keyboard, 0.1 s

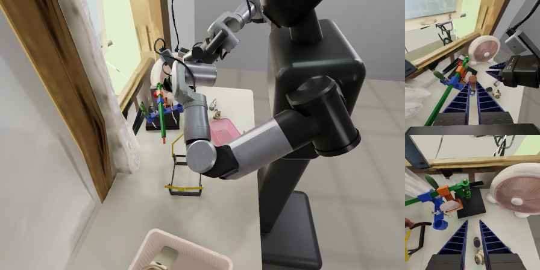R -79 595 931, -63 77 10, 15 0 99, 29. L -110 516 805, -33 55 77, 82 -24 52, 16. Camera 828, 1 71 70, 100 -1 0

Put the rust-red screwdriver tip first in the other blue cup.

L> a2 f1 w2 x16
